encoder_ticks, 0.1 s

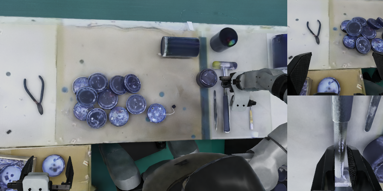R joints 83 -127 -40 0 -38 -26 11, 174 -300 18, 8 -1 -100, 35 94 2, 14. L joints 22 40 72 -46 -21 72 -81, 161 276 181, 73 -34 -59, -38 -92 7, 82. Camera 212 137 863, 3 -18 -98, -35 -92 16
2995,607,1593,2054,1614,1752,2175,14,2301,2501,2868,1520,1814,2868,1128,82

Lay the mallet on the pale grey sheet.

2993,613,1596,2057,1618,1750,2175,0,2301,2501,2868,1520,1814,2868,1128,82
